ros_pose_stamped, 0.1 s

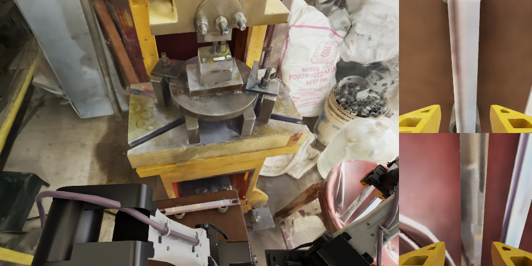R 254 -607 563, 14 0 -99, -76 -64 -11, 36. L 14 -13 619, 0 1 -100, -99 -13 0, 39. Camera -59 -19 1347, 58 2 -81, 0 -100 -2
right_pose: {position: {x: 0.2543, y: -0.6070, z: 0.5630}, orientation: {x: -0.903, y: 0.424, z: -0.065, w: 0.029}}
right_gripper: {position: 0.0362}
left_pose: {position: {x: 0.0143, y: -0.0134, z: 0.6186}, orientation: {x: -0.750, y: 0.661, z: 0.002, w: 0.004}}
left_gripper: {position: 0.0389}

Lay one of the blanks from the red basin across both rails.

right_pose: {position: {x: 0.2543, y: -0.6068, z: 0.5629}, orientation: {x: -0.903, y: 0.424, z: -0.064, w: 0.030}}
right_gripper: {position: 0.0355}
left_pose: {position: {x: 0.0278, y: -0.0149, z: 0.6710}, orientation: {x: -0.759, y: 0.651, z: -0.018, w: -0.018}}
left_gripper: {position: 0.0402}
